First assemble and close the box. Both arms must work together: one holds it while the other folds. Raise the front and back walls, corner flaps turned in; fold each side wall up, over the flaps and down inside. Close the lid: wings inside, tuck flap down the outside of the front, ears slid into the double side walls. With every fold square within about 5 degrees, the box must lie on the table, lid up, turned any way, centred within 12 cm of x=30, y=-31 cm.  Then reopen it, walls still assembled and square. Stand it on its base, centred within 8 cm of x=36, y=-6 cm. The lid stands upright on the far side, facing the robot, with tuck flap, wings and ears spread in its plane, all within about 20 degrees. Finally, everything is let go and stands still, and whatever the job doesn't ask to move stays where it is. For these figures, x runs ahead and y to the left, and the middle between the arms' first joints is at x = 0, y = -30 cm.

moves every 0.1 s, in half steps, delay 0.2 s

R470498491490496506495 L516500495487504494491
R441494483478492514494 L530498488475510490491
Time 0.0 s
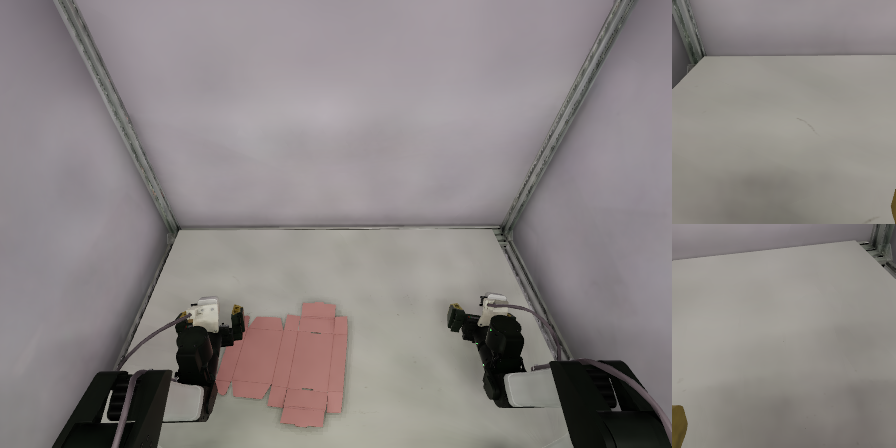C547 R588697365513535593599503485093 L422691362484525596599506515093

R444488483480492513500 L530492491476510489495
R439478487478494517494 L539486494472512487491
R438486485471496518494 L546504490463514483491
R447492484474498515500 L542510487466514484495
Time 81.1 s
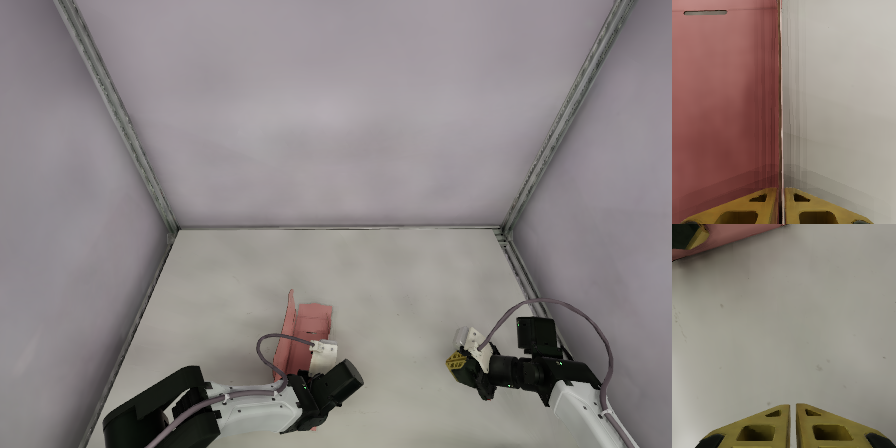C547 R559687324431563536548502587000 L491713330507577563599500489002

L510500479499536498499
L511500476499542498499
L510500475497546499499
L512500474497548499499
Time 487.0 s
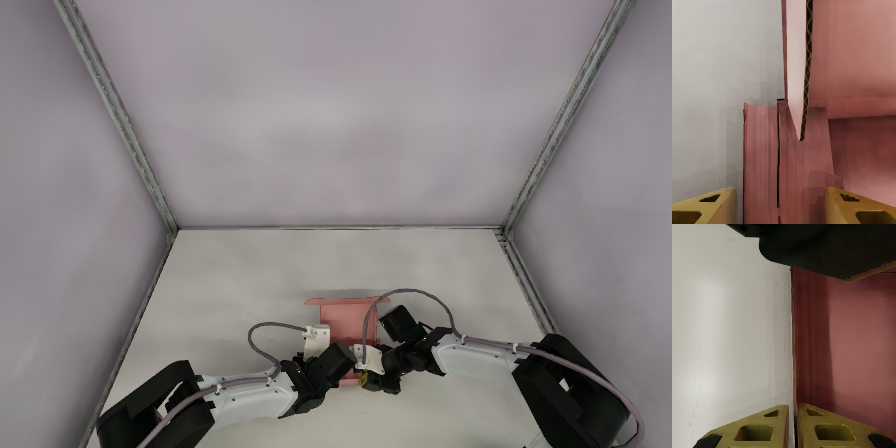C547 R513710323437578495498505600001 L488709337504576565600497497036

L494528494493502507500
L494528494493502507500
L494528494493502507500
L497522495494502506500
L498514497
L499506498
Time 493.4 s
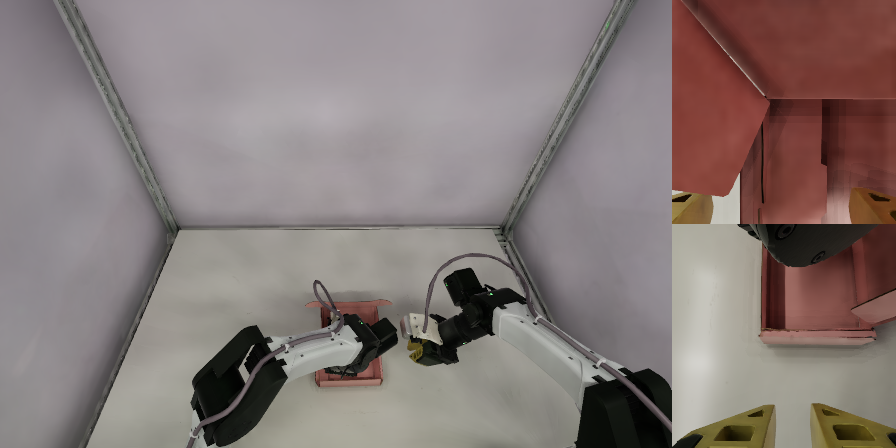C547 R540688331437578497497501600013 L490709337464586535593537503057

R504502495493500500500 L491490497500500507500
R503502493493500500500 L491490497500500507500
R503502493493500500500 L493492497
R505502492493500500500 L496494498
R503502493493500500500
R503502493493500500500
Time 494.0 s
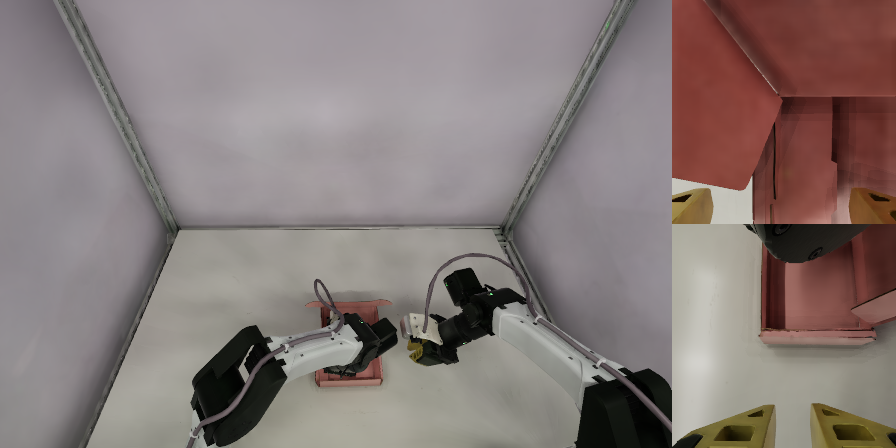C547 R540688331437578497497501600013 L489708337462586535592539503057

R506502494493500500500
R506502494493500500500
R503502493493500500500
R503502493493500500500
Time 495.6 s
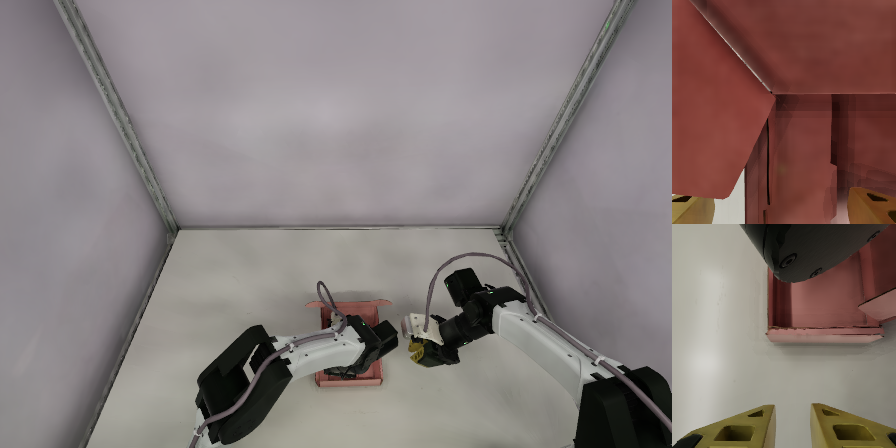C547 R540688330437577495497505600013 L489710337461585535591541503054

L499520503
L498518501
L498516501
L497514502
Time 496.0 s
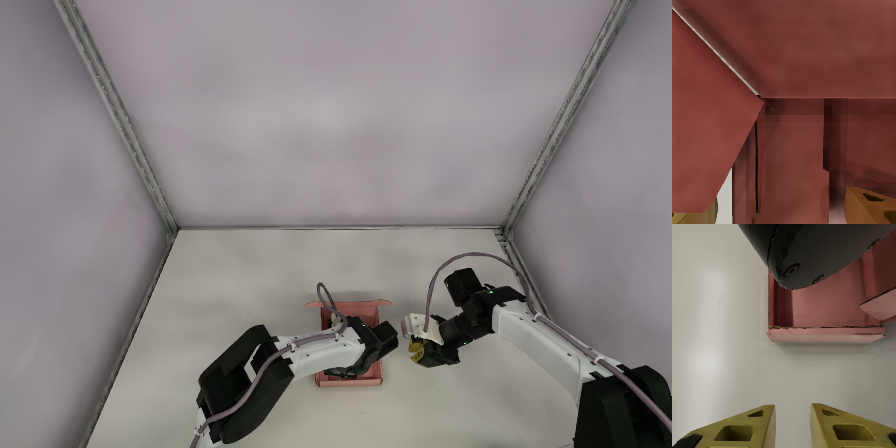C547 R540688330437577494497505600013 L489711337461585535592540503053

L497514502
L498514501
L498514501
L498514501
L497512502
L497512502
L498510501
L498508501
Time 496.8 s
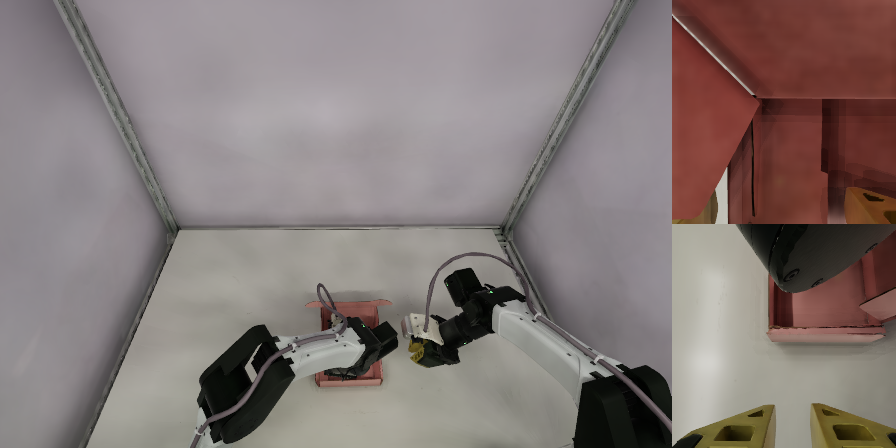C547 R540688330437577494497505600013 L489712337461585535592540503053

L498508501
L497508502
L497508502
L497506499
L498506501
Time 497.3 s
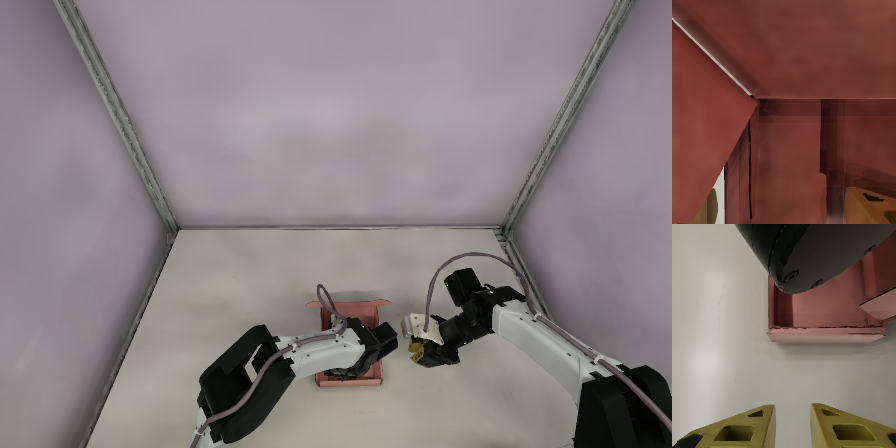C547 R540688330437577494497505600013 L489712337462585535592540503053

L497506499
L498506501
L496504500
L497504502
L498504501
L498504501
L498504501
L498504501
L498504501
L498504501
L496504500500500500494
L493502500500500500494
L493500500500500500491
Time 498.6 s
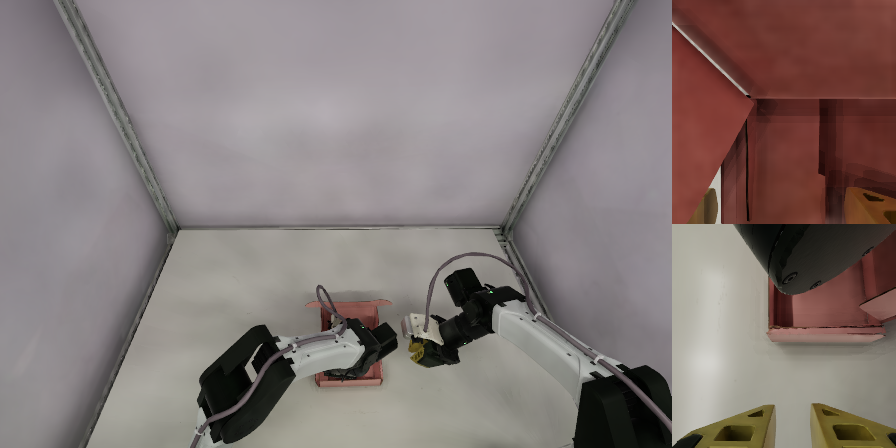C547 R540688330437577494497505600013 L489713337462585536592540503051

L494496502500500500494
L498494504500500500493
L498492504502500499495
L499492503
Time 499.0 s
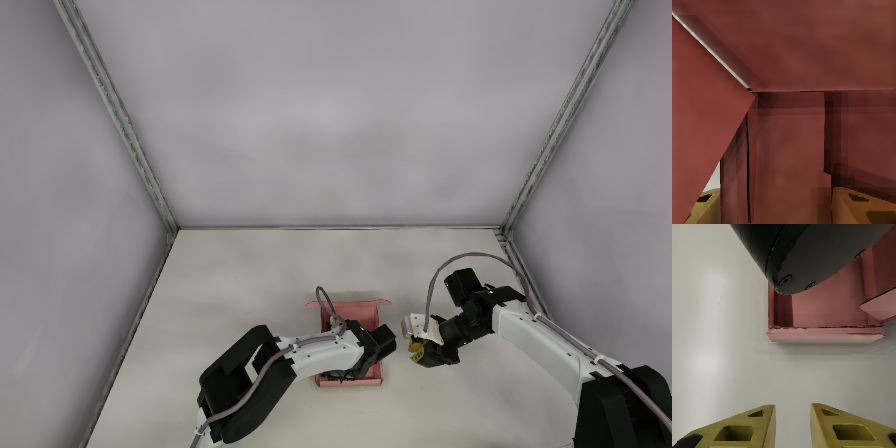C547 R540688330437577494497505600013 L488713336461585535591540503042

L499494503
L499494503
L498494504
L499494503
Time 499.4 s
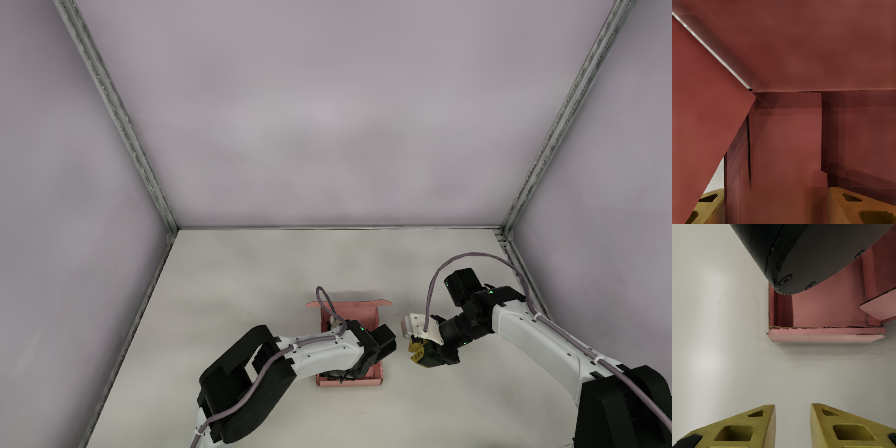C547 R540688330437577494497505600013 L488713336461585535591541502038

L499494503
L499494503
L498494504
L499494503
L499494503
L499494503
L499494503
L501494502
L501494502
L501494502
L499494503
L499494503
L500494500
L500494500
L500494500
L501494502
L501492502
L501494502
L501494502
L501494502
L501494502
L501494502
L501494502
L501494502
L501494502
L501494502
L501494502
L501494502
L501494502
L501494502502500499495
L500494500500500500495
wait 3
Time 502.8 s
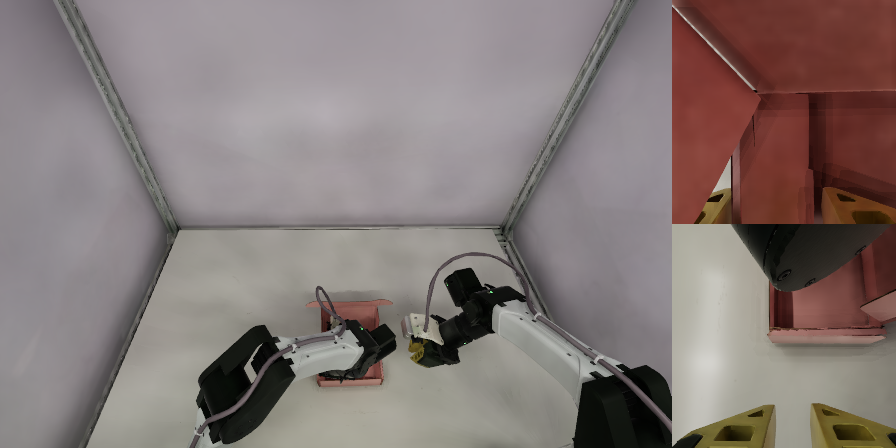C547 R540688330437577494497505600013 L488713337462585536591540502033

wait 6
L500498500500500500495
L500498500500500500495
hold
hold
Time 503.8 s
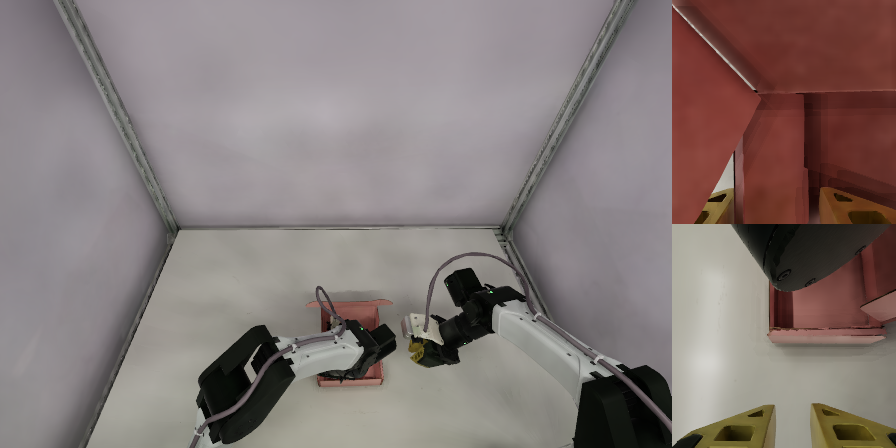C547 R540688330437577494497505600013 L488713337462585536591540502030

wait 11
L501498502
L499496503504502500500
L499492503509504499504
L499492503514506500500
L498496501516508499500
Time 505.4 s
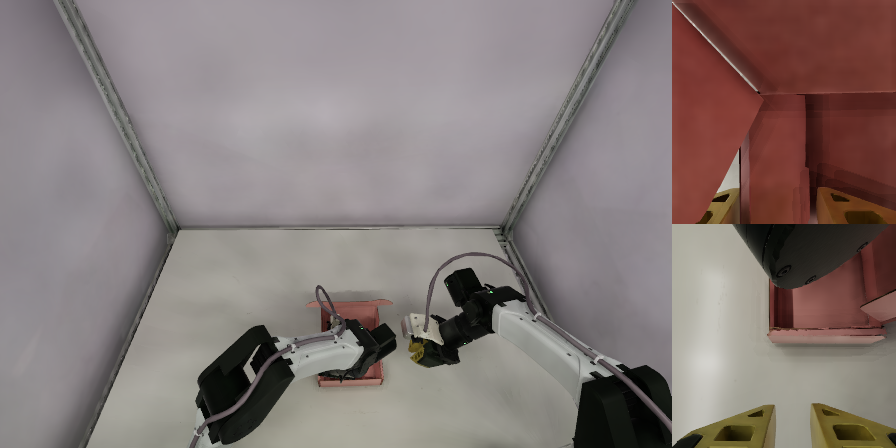C547 R540688330437577494497505600013 L488712337462585536592540503029

L499502503519508497500
L506506501522510493500
L511504502523510488500
L514504503522510483500
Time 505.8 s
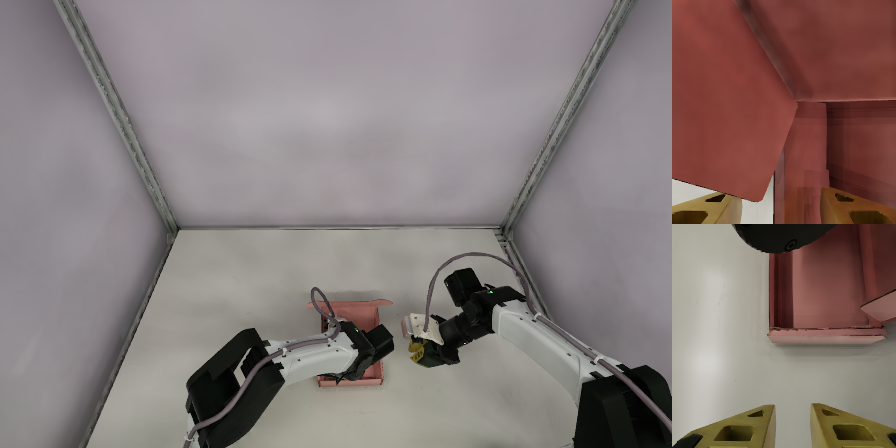C547 R540688330437577494497505600013 L486709337462582543592540503032

L516504506525510479500
L516506506524508475500
L519508507522508472500
L522510508521506470500
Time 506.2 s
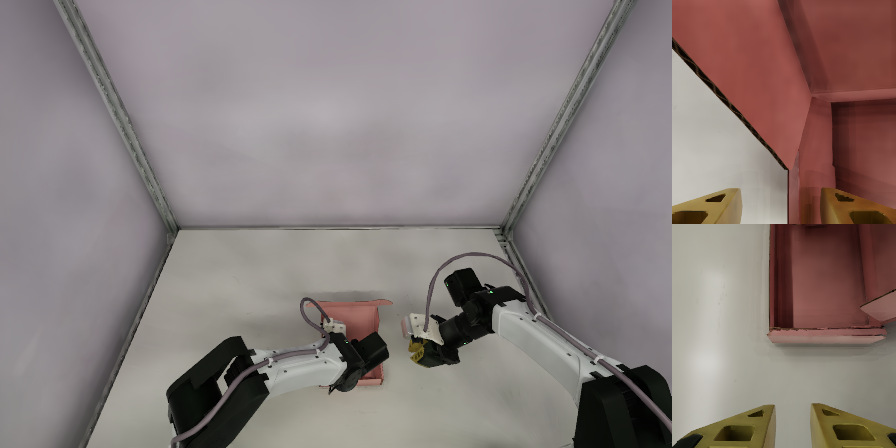C547 R540688330437577494497505600013 L485708337469580551594534503032

L523508507520506468500
L523510507519504466500
L522510505516504466500
L522512505512504466500
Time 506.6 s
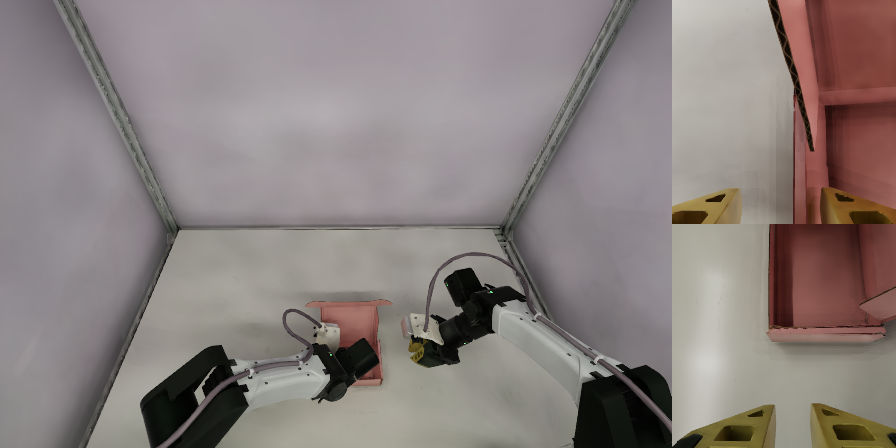C547 R540688330437577494497505600013 L485708336479579558597524504032

L524512504507504467500
L525512503504504466500
L524514504503502467500
L521514503502502473500
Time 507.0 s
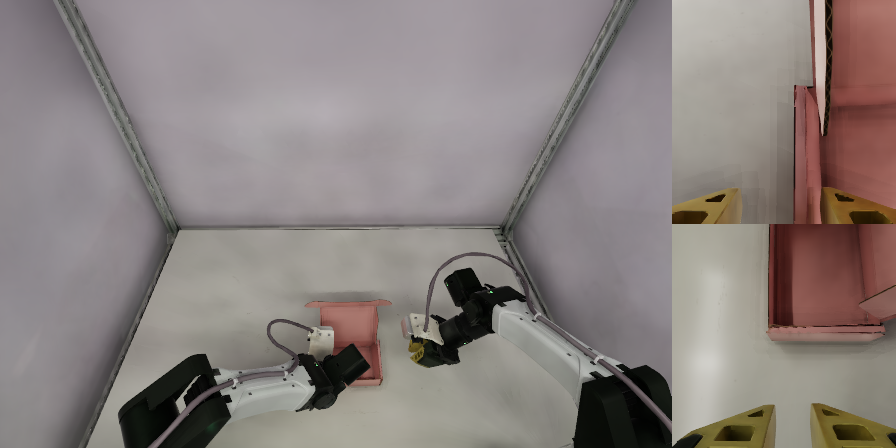C547 R540688330437577494497505600013 L485709335488577562599513503032

L521512503501502480500
L521512503501504483500
L520510501500504486500
L517512501501502487500
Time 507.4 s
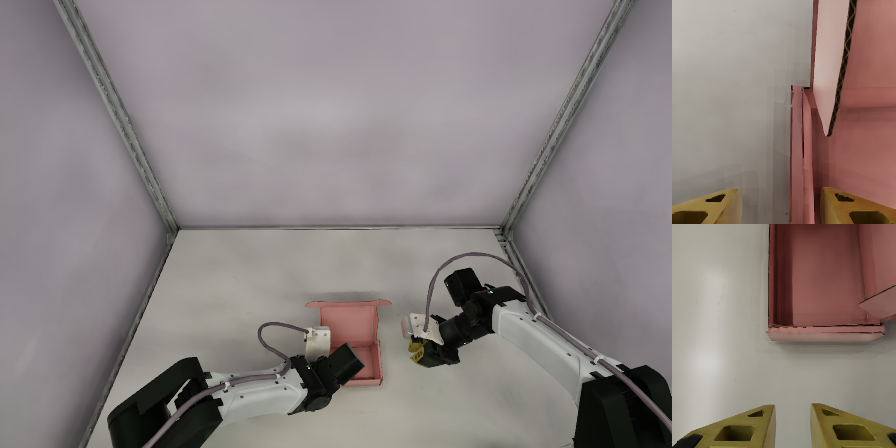C547 R540688330437577494497505600013 L485709336493577563600506504032

L515512502500502488500
L515512502501502490500
L514512500501502490500
L514512500501502490500
L514512500501502490500
L514512500501502490500
L514512500501502490500
L514510500501502490500
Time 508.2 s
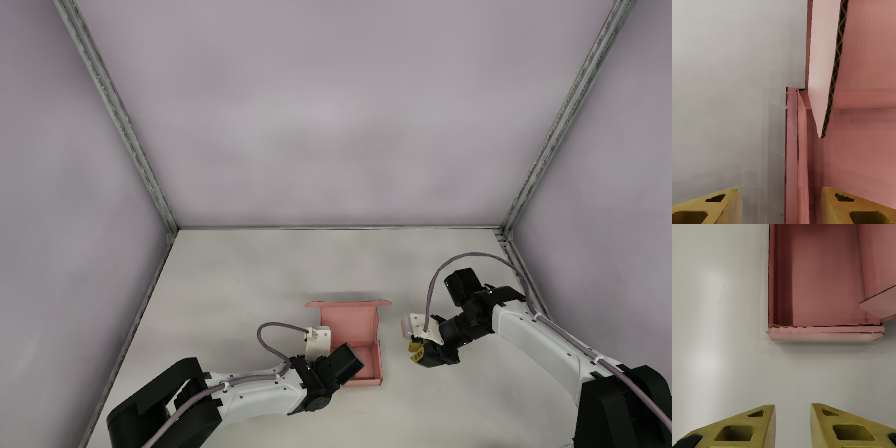C547 R540688330437577494497505600013 L486709336494577563600504504032

L513508501500502493500
L511504502500502493500
L508504502
L506504501
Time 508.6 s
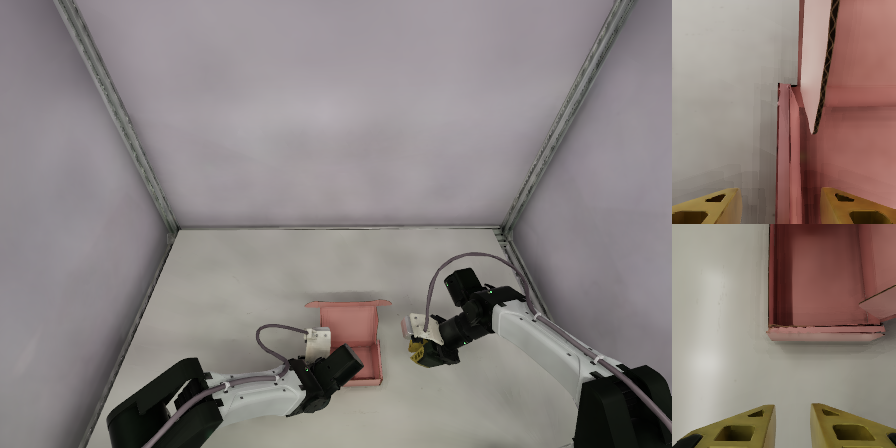C547 R540688330437577494497505600013 L487710336497577563600502503032

L503504501
L503504501
L503504501
L504502502
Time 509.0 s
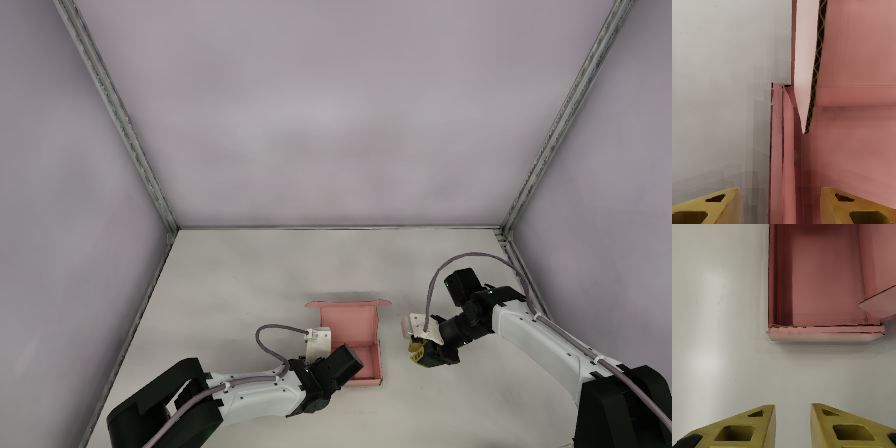C547 R540688330437577494497505600013 L487710336498578563600500503032

L504502502
hold
L504502502
L504502502
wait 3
L497504499
L497504499
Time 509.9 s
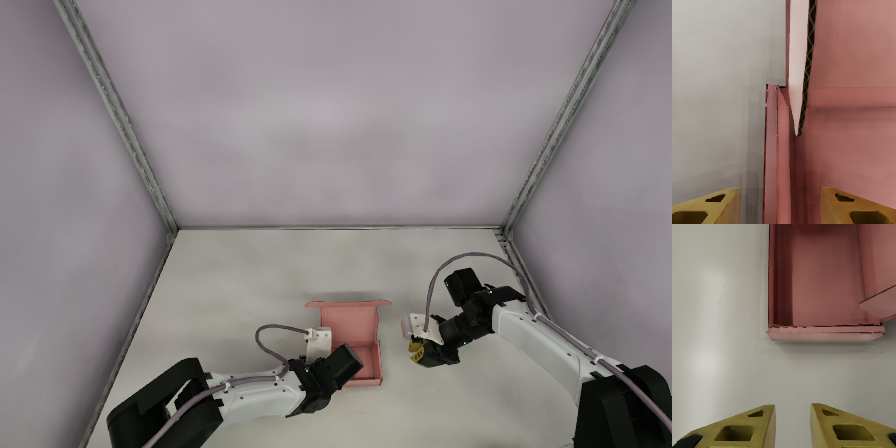C547 R540688330437577494497505600013 L488710336499577563600499502032

L497504499
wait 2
L499502498499500503493
L500502500499500503493
L502502499499500503488
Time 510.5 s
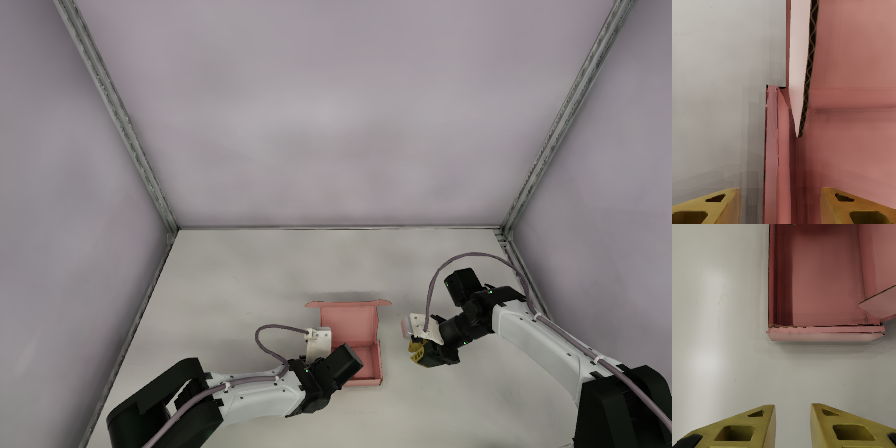C547 R540688330437577494497505600013 L488710336500577563600499502031

L502502499499500503492
L503502501499500503491
L504502500499500503495
L504502500499500503494
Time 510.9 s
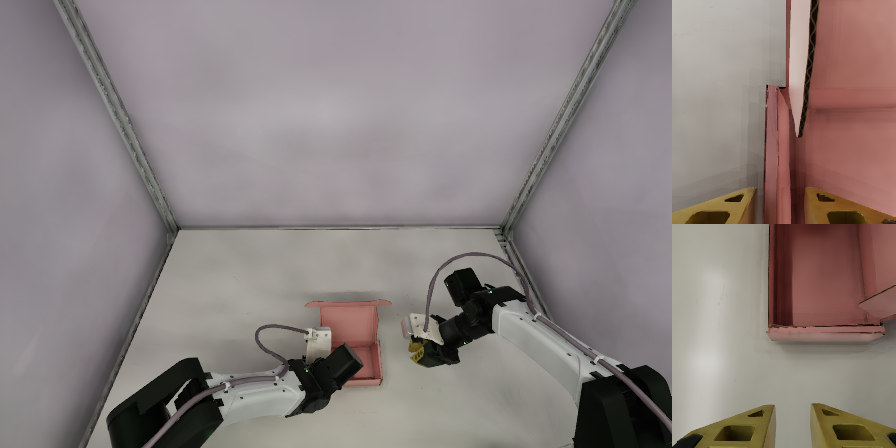C547 R540688330437577494497505600013 L488710336500577563600499502017

L504502500
L506502501
L506502501
L506502501
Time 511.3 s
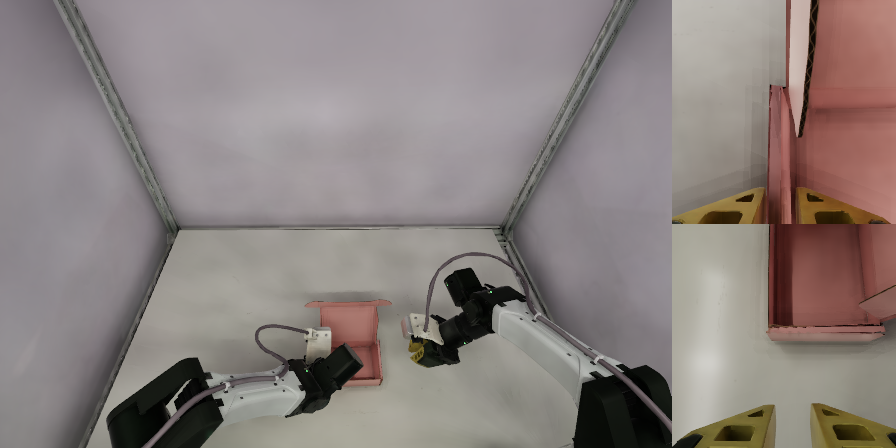C547 R540688330437577494497505600013 L488710336499577563600499502011

L504498502
L504498502
L505498504
L505498504
L504498502
L504496502
L504498502
L504498502
L504498502
L504498502
L505496504
L504496502
hold
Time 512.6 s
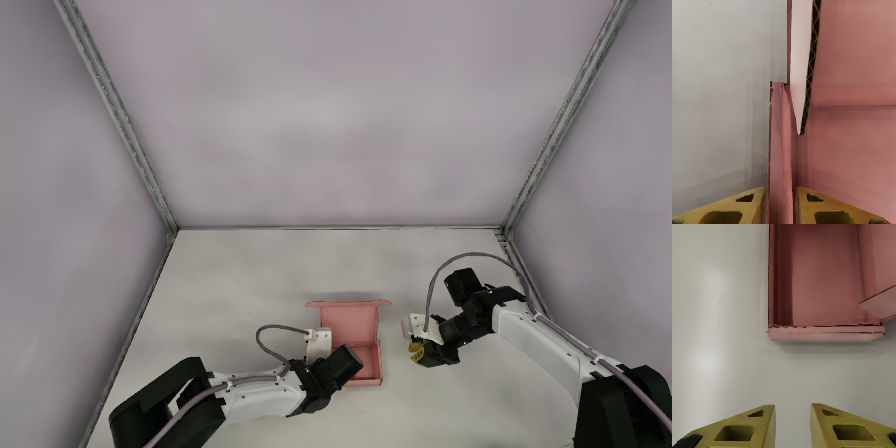C547 R540688330437577494497505600013 L488711336499578563600499502011

hold
hold
L499498498499498503504
L497494499
L497484499
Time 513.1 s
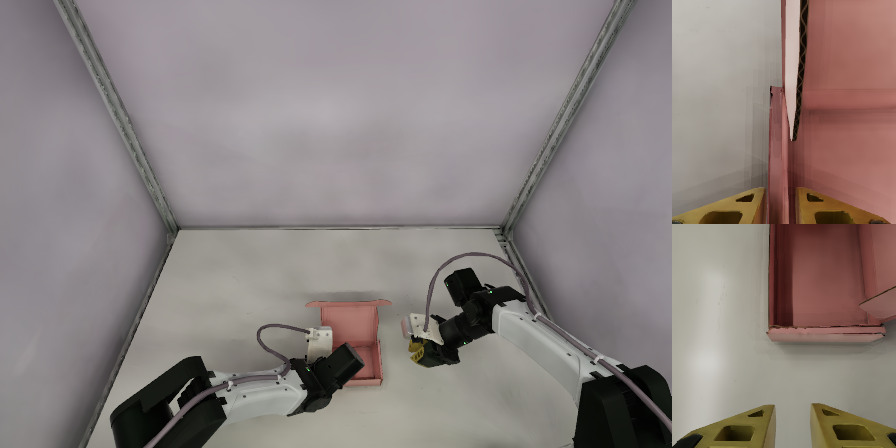C547 R540688330437577494497505600013 L488710336499577563600499502011

L496478498
L496468498
L497460499
L497458499503498498495
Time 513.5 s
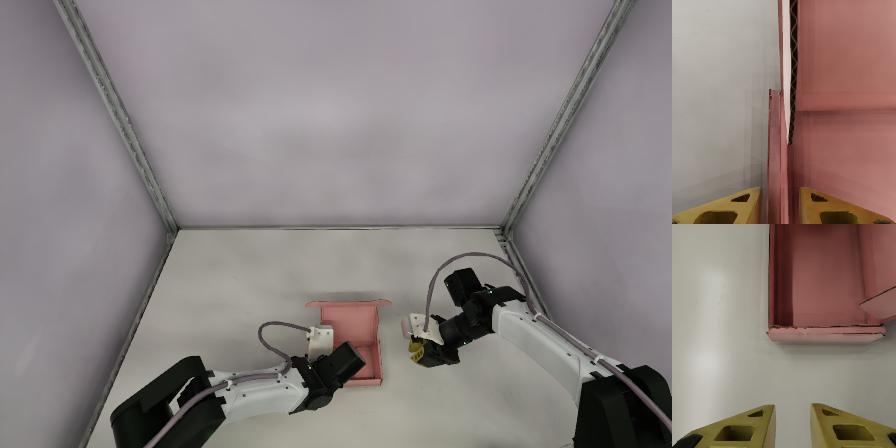C547 R540688330437577494497505600013 L489709336498578562600501502014

L497458499502498496495
L496466498504498495488
L497472499503498498491
L497478499
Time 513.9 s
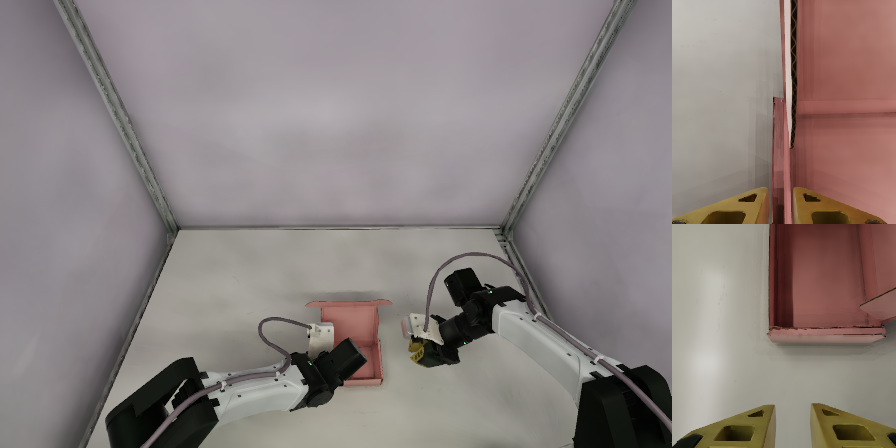C547 R540688330437577494497505600013 L488706336497578562600501502005

L497478499
L500478500504498495500
L500482500504498495500
L501484502504498495500
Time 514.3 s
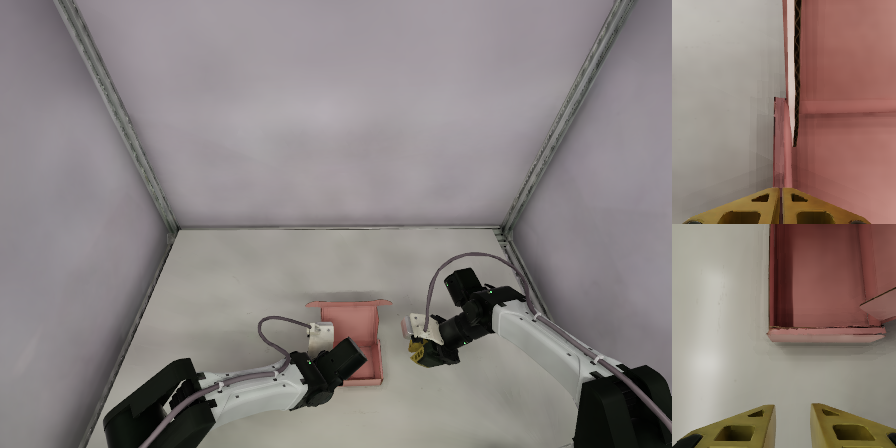C547 R540688330437577494497505600013 L488706336497579562600502502000

L501488502504498495500
L501490502504498495500
L501490502504498495500
L501490502504498495500
L501490502504498495500
L501490502504498495500
L501490502504498495500
L501490502504498495500
L500492500
L500494500
hold
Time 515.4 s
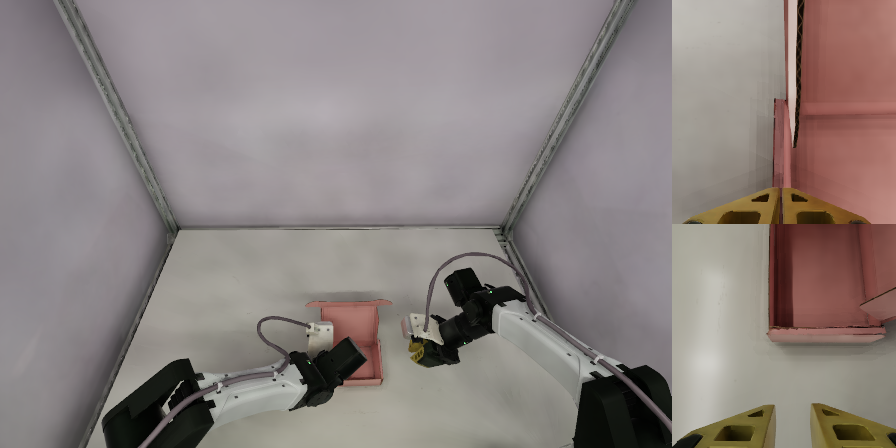C547 R540688330437577494497505600013 L488705336498578562600501503000

hold
hold
hold
hold
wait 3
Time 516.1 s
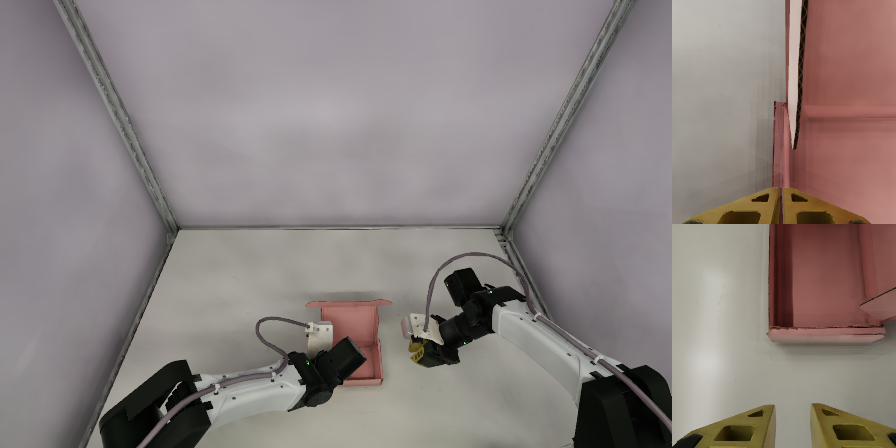C547 R540688330437577494497505600013 L488705336498578563600500503000

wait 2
L498502501
L497506499
L498506501
L498508501
L500508500
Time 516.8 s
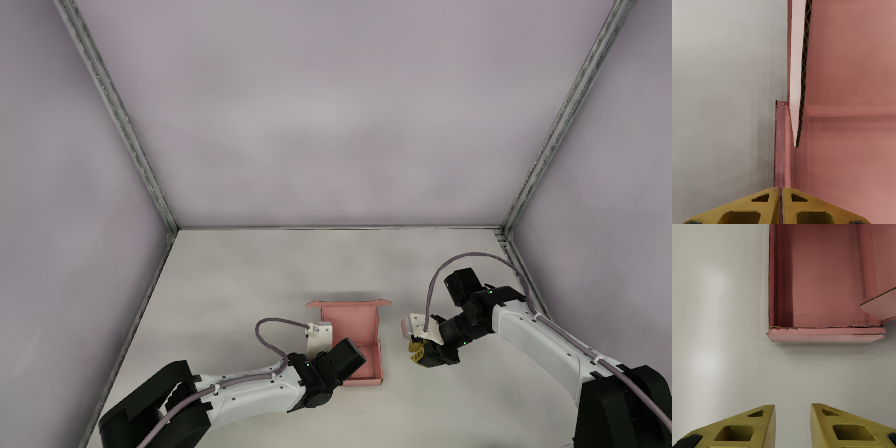C547 R540688330437577494497505600013 L488705336498578563600500503000

L498512497497502502500
L497514495
L496516493495502503500
L495518492493502504500
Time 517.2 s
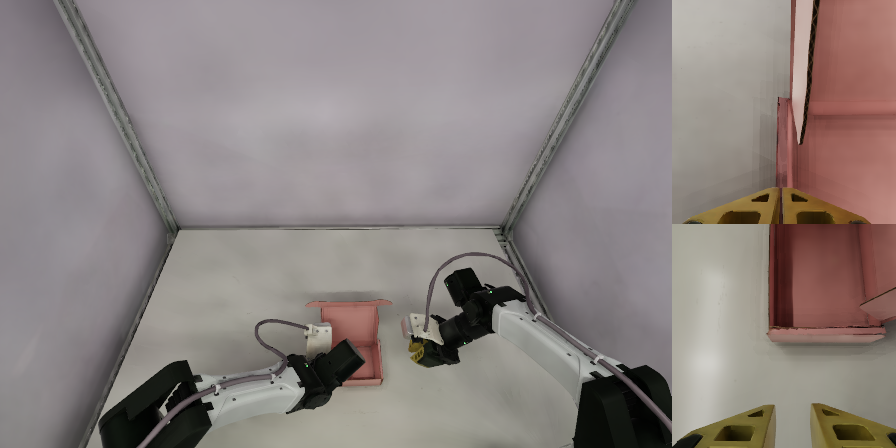C547 R540688330437577494497505600013 L488706336498578563600500503000

L495520492492502505500
L497518492493502504500
L497518492493502504500
L497518492493502504500
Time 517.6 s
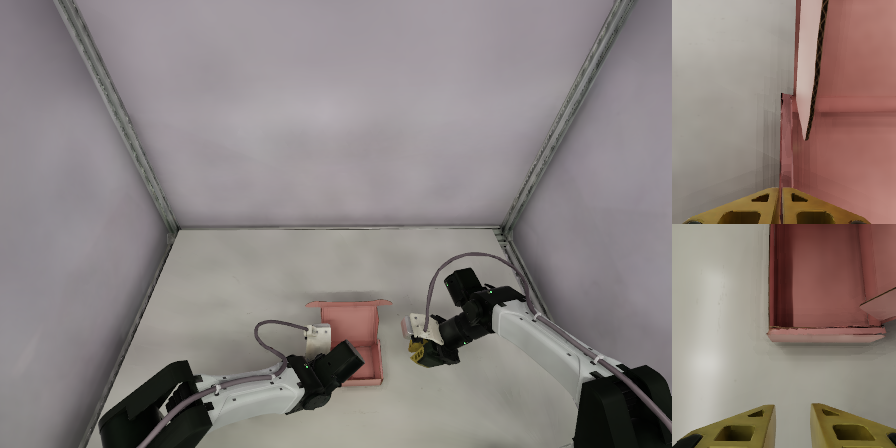C547 R540688330437577494497505600013 L487706336498578563600500503000

L497518492493502504500
L497518492493502504500
L497518492493502504500
L497516492493502504500
L497516492493502504500
L497516492493502504500
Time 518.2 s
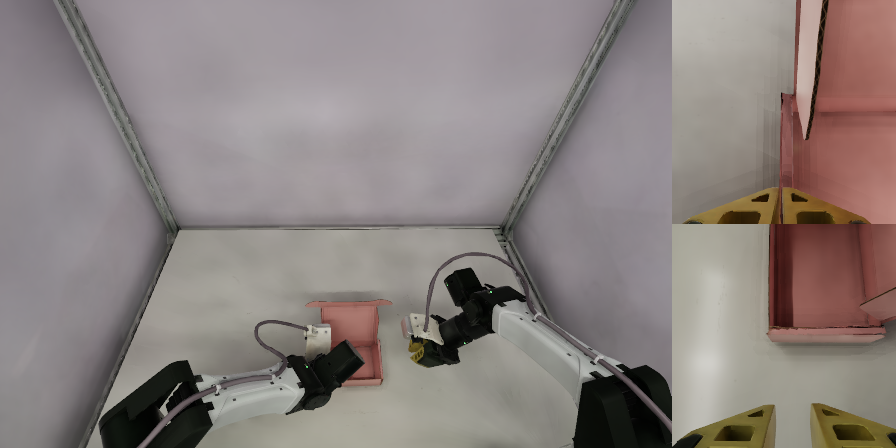C547 R540688330437577494497505600013 L487706336498578563600500503000

L497514492493502504500
L497514492493502504500
L497514492493502504500
L497514492493502504500
L497516492493502504500
L496514493493502504500
L497510495497502502500
L498506497498502501500
L501500497500500500500
L502496499502500499500
L503490501
L504484502503500498500
L504480502
L504476502
L503474501
L503470501502500499500
L506470501
L504470502
L505470504
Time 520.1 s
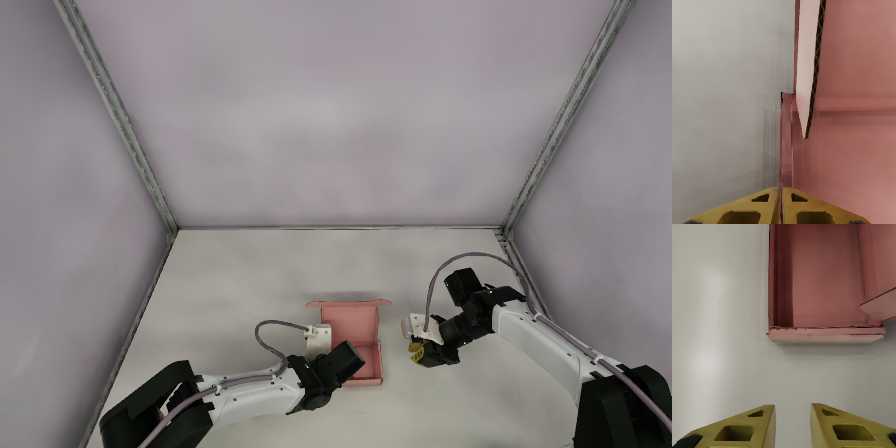C547 R540688330437577494497505600013 L487706335497578563600501503000

L506470506504500495500
L506470506504500495500
L506470506504500495500
L506470506504500495500
L506470506504500495500
L506470506504500495500
L509472506506500494500
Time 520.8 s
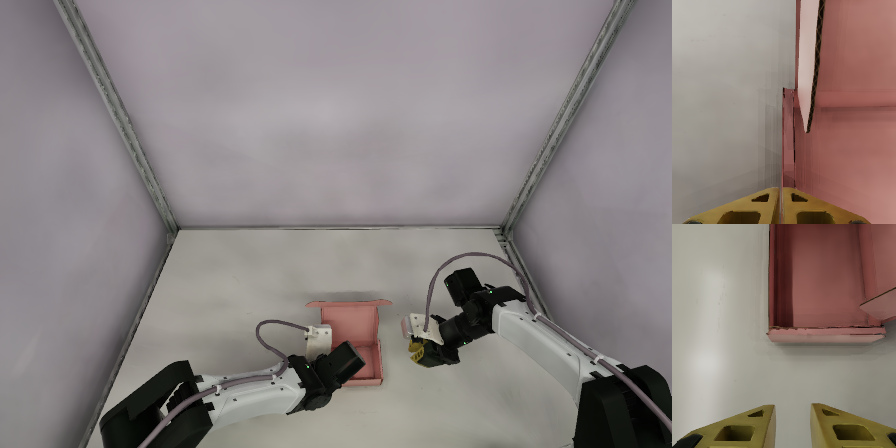C547 R540688330437577494497505600013 L487706335497578562600502503000

L510476508506500494500
L509484506504500495500
L506490506
L506492506
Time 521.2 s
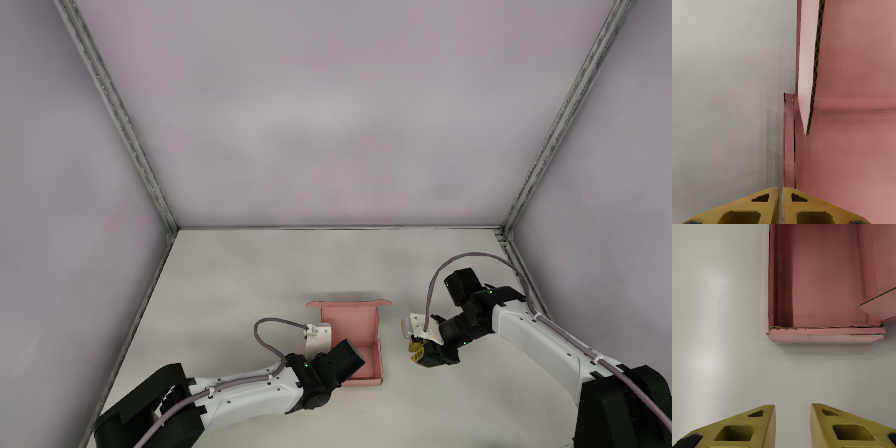C547 R540688330437577494497505600013 L487704335497578562600501503000

L506490506
L506490506
L506490506
L506490506
L506492506
L505492504
L505494504
L503494505
L503494505
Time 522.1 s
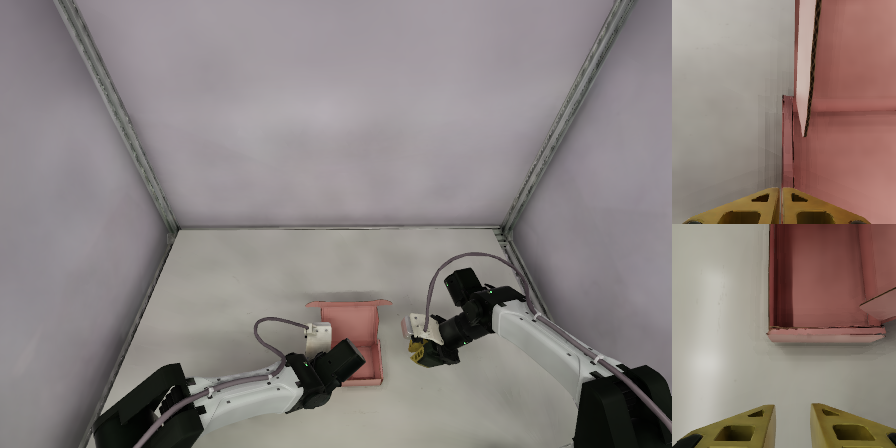C547 R540688330437577494497505600013 L487703335497578562600501503000

L503494505
L505494504
R497500499501514502500 L504486502501512497514
R494500499503526501500 L503478501501526497507
R491502497503538501500 L504470500500536500506
R487496501506544501500 L501472497499542503500
R481498507507548500500 L501478497499544506506
R480502513509550499500 L500478496497548507505
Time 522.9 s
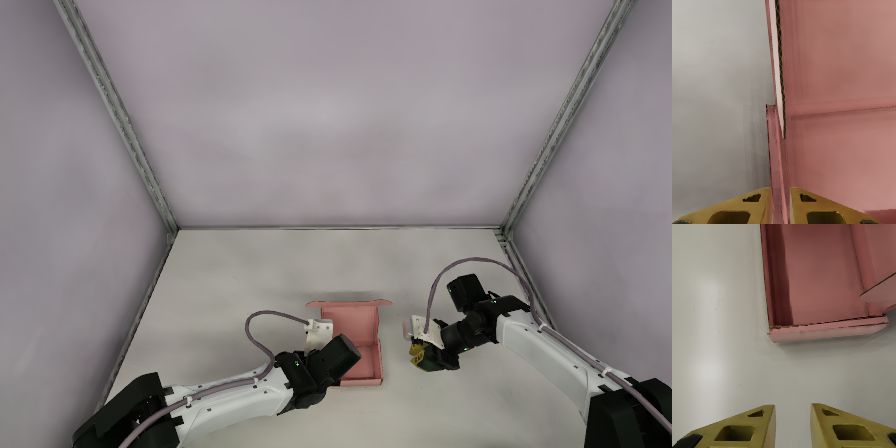C547 R540689328436577500508507599013 L489698335506577563600499492007

R480504517509554499505 L503472498496548505507
R482504524509556499505 L506468498496550505505
R482502528510556501505 L509466499497550507507
R482502531513558501500 L515456502496552505505
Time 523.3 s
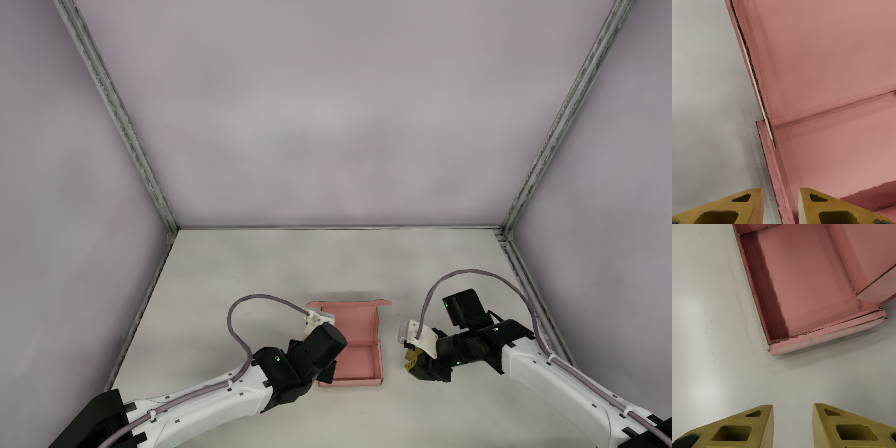C547 R538690326438577511526507596015 L489692335517577561597499474013

R483500532513558501500 L522446508498552504507
R481498534515560502500 L524442511497552502505
R482496538517560504500 L524446511497552502507
R484496539517562504500 L525450513497554502505
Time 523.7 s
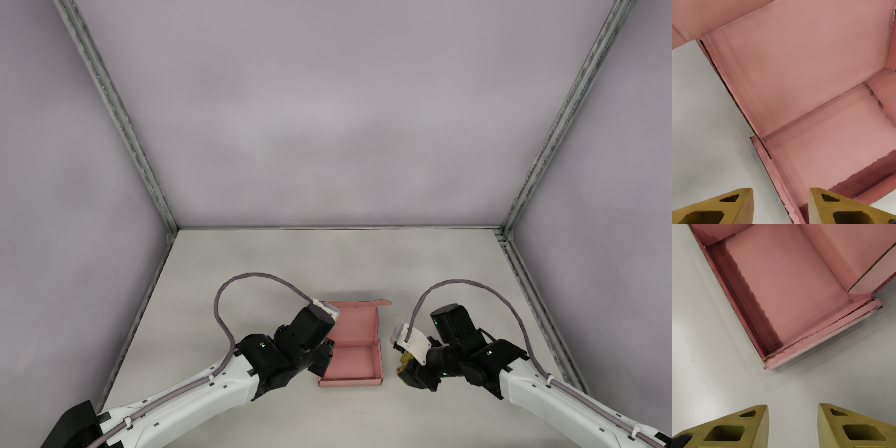C547 R534694326444579526549506587019 L490683337529579554588500452023

R487496539518562505500 L529458515495554503507
R487496539519564504500 L532468520494554506505
R489500538518564505505 L537482524493554507507
R490504540518564505505 L536492527490554506505
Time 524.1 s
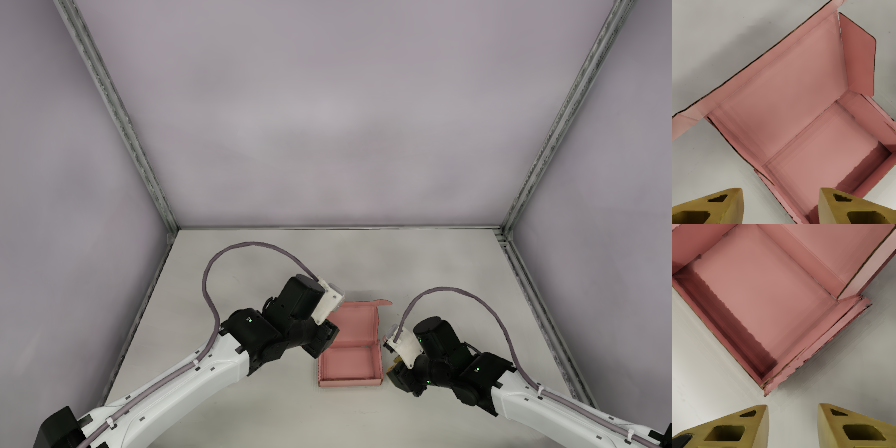C547 R530696326453579539567504574019 L493671341541577548576501434032

R494506539518564505500 L537498531492554505507
R495504537518564505500 L538502533491554504505
R495500537519562507500 L538510533492554503507
R493494538522562508500 L538518533492554503500
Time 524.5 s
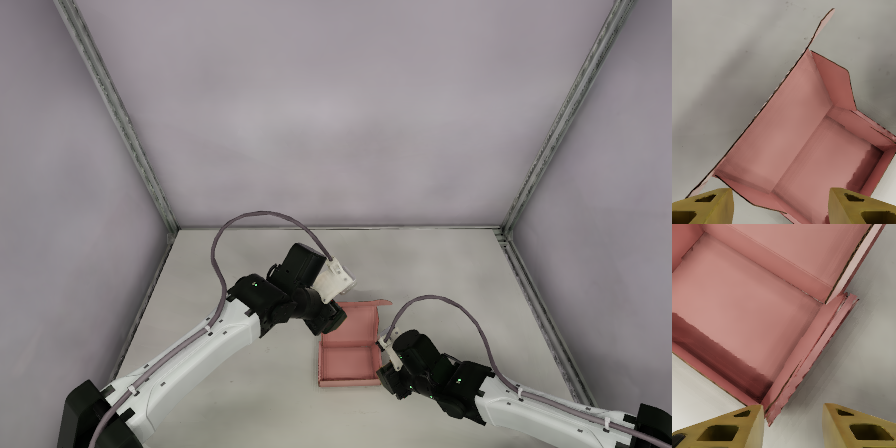C547 R527698327463579549581502559024 L497665346547579539561502421039

R490484540523562509500 L534526528491554501506
R486474542524558511500 L530530524491550501500
R489468538524548511500 L523532514490542499500
R497474533522546508506 L520532509490538499505
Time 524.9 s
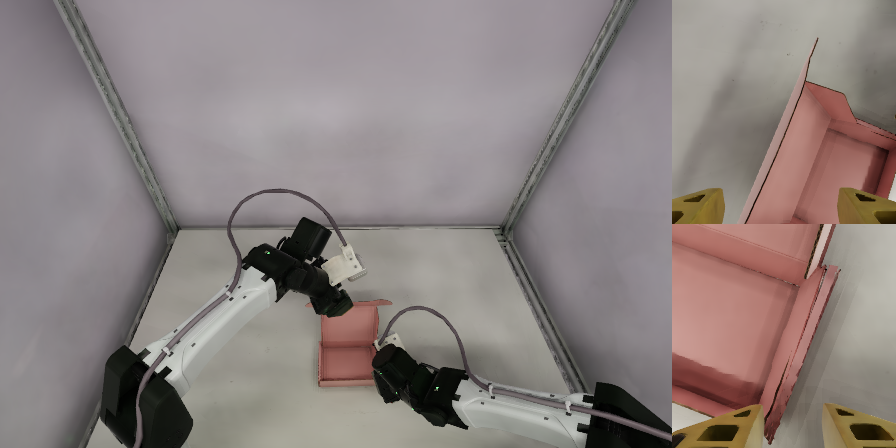C547 R526704328480580557593498536024 L503664354554581526540503408048

R502480525519542504506 L517532508490534499505
R501484521518538503500 L516532511490532499500
R503482519517532501500 L512534507490528499500
R505482518517528501500 L510534505490530499505
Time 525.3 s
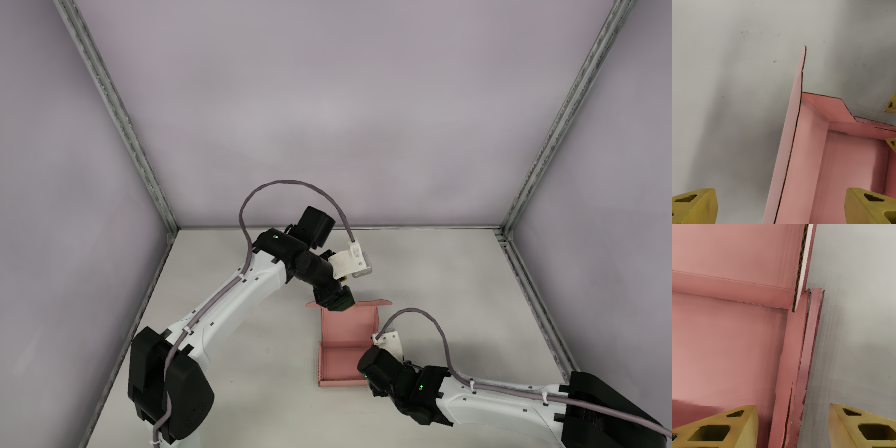C547 R524704331488577563598500518029 L505664357556581516524503403053

R502482518517524501500 L510534505487532499505
R501484516516520499500 L513534509489532498500
R500482514514516500500 L508536502487526499500
R500480514514512500500 L506538494487518499500
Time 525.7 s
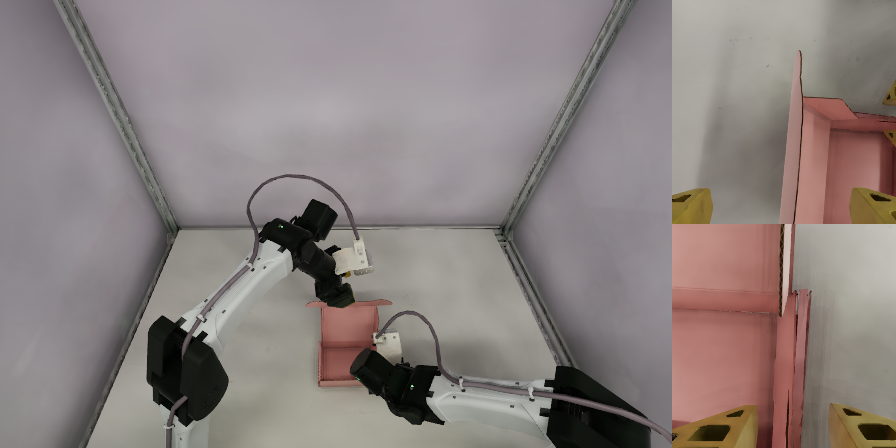C547 R524705331494576564600500509029 L507665359557582510512503401057

R500478514516510499500 L505532492487512499500
R500478514515508497500 L504528495488508496500
R500478514515508497500 L506528498488506496500
R500478514515506497500 L504530500488504496500
